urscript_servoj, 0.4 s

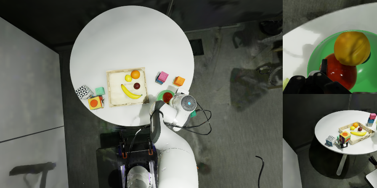R joints -25 23 -5 -130 5 153 -50, 459 -276 119, -1 0 -100, -27 96 0, 77. Camera 465 -69 1020, 10 -2 -100, -11 -99 1
servoj([-0.4400, 0.3977, -0.0924, -2.2721, 0.0956, 2.6725, -0.8754])
rq_move(34)

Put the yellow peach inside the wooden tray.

servoj([-0.4473, 0.4105, -0.0842, -2.2771, 0.1088, 2.6904, -0.8871])
